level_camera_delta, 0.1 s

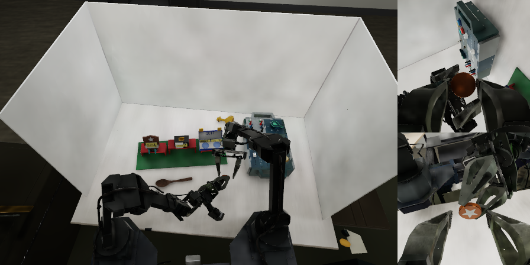R 123 875 391, -16 36 -92, -97 12 21, 53. L 114 874 372, 74 24 63, -39 91 12, 35. Camera 1059, 0 82 57, 100 -1 0

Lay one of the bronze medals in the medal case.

R499496500502499502501 L500500500500500500465
